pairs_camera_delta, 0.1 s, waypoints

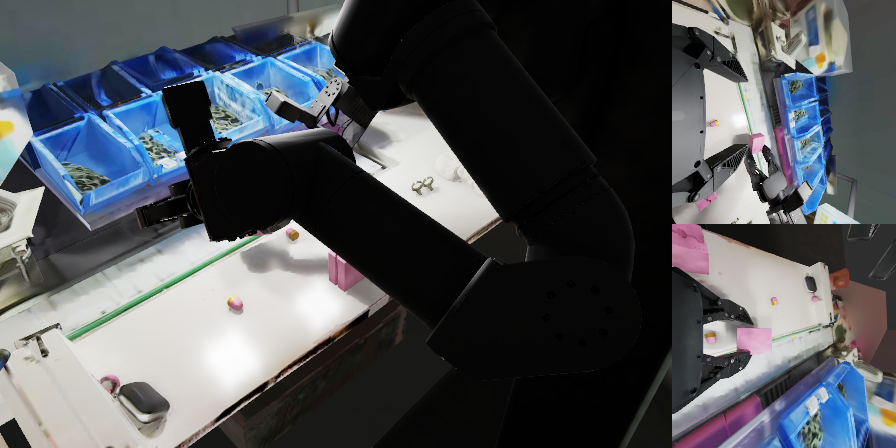R -129 -15 1024, -60 77 19, -49 -54 68, 50. L -199 -29 812, -37 2 93, 88 -30 36, 108. Camera 692, -1 -78 -62

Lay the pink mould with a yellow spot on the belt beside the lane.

R: position x=-6 y=-7 z=+12 rotation rx=-0.2 ry=+4.3 rz=+2.8 grip=-13
